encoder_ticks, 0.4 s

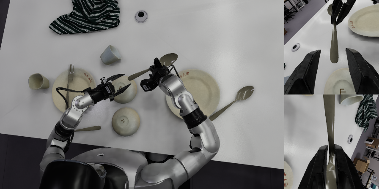R joints -35 -49 28 -7 -24 -2 60, 355 -99 113, 52 47 -72, 61 39 69, 7. L joints -20 30 -26 -30 -10 43 -31, 308 -4 129, 54 -75 -38, -84 -44 -32, 35. Camera 145 -202 850, 15 18 -97, 4 -98 -18
1652,1485,2371,1973,1777,2023,2727,7,1817,2386,1750,1708,1939,2534,1698,35

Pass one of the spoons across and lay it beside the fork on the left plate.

1641,1484,2366,1971,1774,2016,2721,0,1817,2386,1750,1708,1939,2534,1698,36
